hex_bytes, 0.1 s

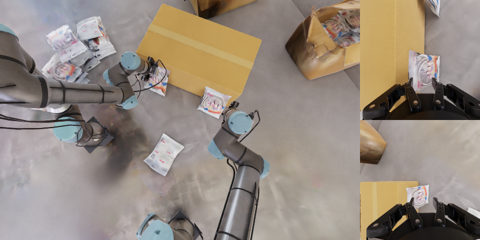R 252 823 200, 14 93 33, -37 36 -86, 60. L -180 926 499, 14 94 32, -37 35 -86, 59. Camera 1165, 0 98 20, 100 0 0

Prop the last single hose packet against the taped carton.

80080080080080080050A7FB7FE7EE800800800516
